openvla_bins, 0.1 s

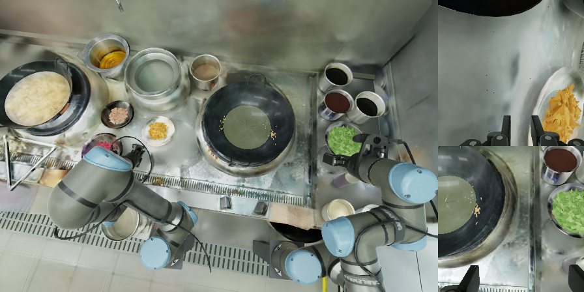R 409 37 759, 4 -15 99, 100 9 -3, 88. L -422 20 1231, 13 -40 91, 12 -90 -41, 23. Camera 1207, 0 -35 -94

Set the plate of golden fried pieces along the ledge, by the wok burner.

128 128 128 128 128 128 255 132 130 127 134 131 134 69
